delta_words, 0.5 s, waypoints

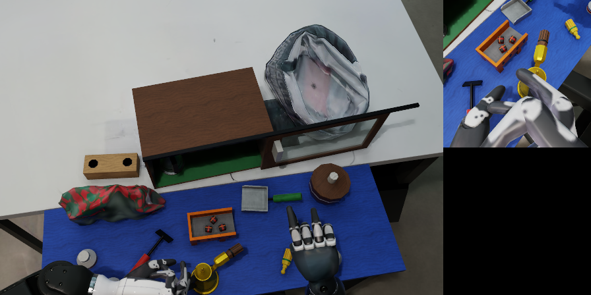R 129 743 256, -71 -3 71, -21 -94 -25, 33, tips -75 87 152, -81 139 161, -83 101 130, -110 121 131, -97 103 84. L -80 815 162, 42 75 51, 75 3 -66, 28, tips 65 96 155, 69 146 160, 74 111 130, 101 133 132, 88 112 84. Camera 957, 0 89 46, 100 0 0

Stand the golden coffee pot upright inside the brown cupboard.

R right 0 tipaway 0 open 6t500501500i500499500 L right 1 down 49 near 22 tipnear 1 cw 13 tipleft 1 close 2t500500500i500501500m500500500
